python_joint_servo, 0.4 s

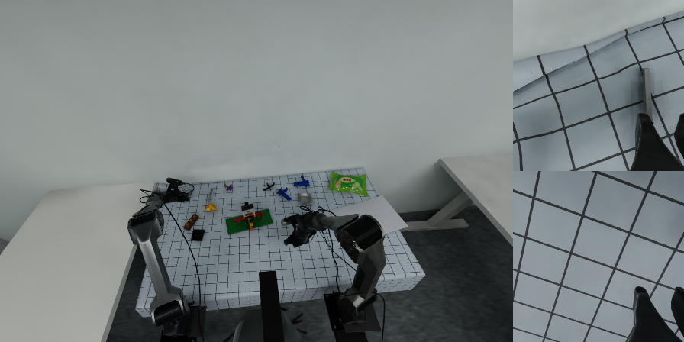R joints 27 105 -44 7 31 2, 246 -166 70, 2 6 -100, 31 -95 -5, 21. L joints 20 140 -96 -57 29 85, 562 406 53, 60 -22 -77, -35 -94 0, 22. Camera -113 7 984, 66 -1 -75, -5 -100 -3
right.servo_j([0.472, 1.839, -0.770, 0.117, 0.544, 0.027])
right.gripper.move(0.021)
left.servo_j([0.352, 2.435, -1.681, -0.995, 0.514, 1.477])
left.gripper.move(0.022)

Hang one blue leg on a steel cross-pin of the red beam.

right.servo_j([0.459, 1.841, -0.772, 0.151, 0.541, 0.041])
right.gripper.move(0.026)
